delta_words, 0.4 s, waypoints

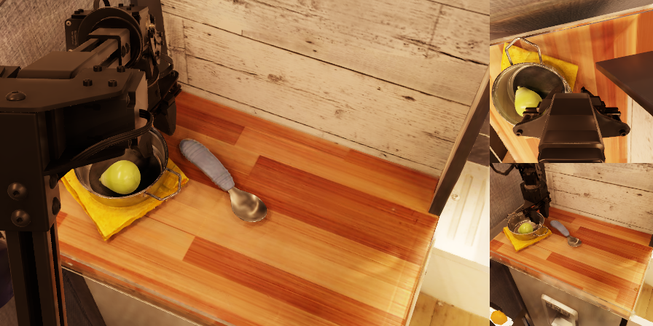R -100 578 436, 1 100 1, 58 -2 82, 25. Camera 605, 0 82 57, 100 0 0

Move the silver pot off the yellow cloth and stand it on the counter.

R down 1 near 2 tipaway 0 close 1
